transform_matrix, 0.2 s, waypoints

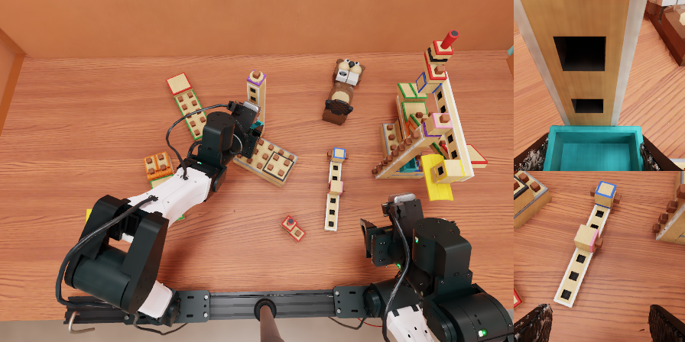R 163 -221 183, 67 10 -73, 15 -99 1, 57. L 435 39 114, 74 -46 -49, -53 -85 0, 51. Camera 60 34 796, 34 -1 -94, -3 -100 0
right matrix: 0.724 0.154 0.672 0.163 0.122 -0.988 0.095 -0.221 0.679 0.013 -0.734 0.183; gripper: 0.057
left matrix: 0.421 -0.526 0.739 0.435 -0.257 -0.851 -0.458 0.039 0.870 0.003 -0.494 0.114; gripper: 0.051

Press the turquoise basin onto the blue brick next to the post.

right matrix: 0.724 0.154 0.672 0.163 0.122 -0.988 0.095 -0.221 0.678 0.013 -0.735 0.183; gripper: 0.058
left matrix: 0.427 -0.525 0.737 0.436 -0.256 -0.851 -0.458 0.041 0.867 0.007 -0.497 0.108; gripper: 0.011
